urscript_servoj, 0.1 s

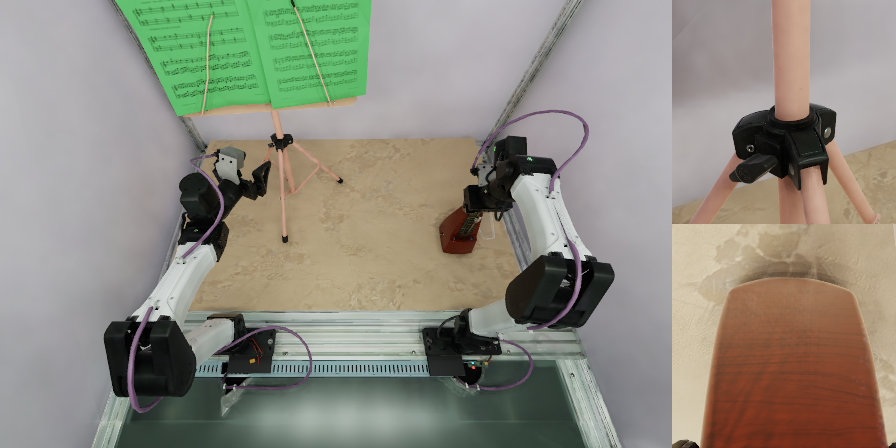R joints -9 87 80 -66 0 -9, 323 -350 184, 29 -5 -96, 0 -100 5, 47. L joints -1 65 41 22 25 0, 383 236 308, 91 -41 -3, -41 -91 1, 70. Camera -111 26 845, 50 1 -87, 0 -100 -1
servoj([-0.1556, 1.5113, 1.3994, -1.1569, -0.0064, -0.1570]) # right
rq_move(116) # right
servoj([-0.0100, 1.1377, 0.7236, 0.3799, 0.4325, 0.0066]) # left
rq_move(50) # left

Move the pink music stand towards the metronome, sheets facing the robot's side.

servoj([-0.1557, 1.4963, 1.3766, -1.1360, -0.0622, -0.1559]) # right
rq_move(147) # right
